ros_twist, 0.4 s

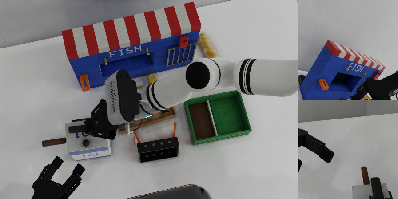R 352 154 170, 3 73 -68, 100 -7 -2, 16. L 259 209 229, 74 -65 -18, -46 -68 57, 62. Camera 99 70 1032, 32 -6 -95, -19 -98 0

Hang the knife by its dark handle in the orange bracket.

right_twist: {linear: {x: -0.068, y: -0.197, z: 0.049}, angular: {x: 1.11, y: 0.14, z: -0.37}}
right_gripper: {position: 0.000}
left_twist: {linear: {x: 0.052, y: -0.146, z: 0.025}, angular: {x: 0.21, y: 0.96, z: -0.13}}
left_gripper: {position: 0.028}
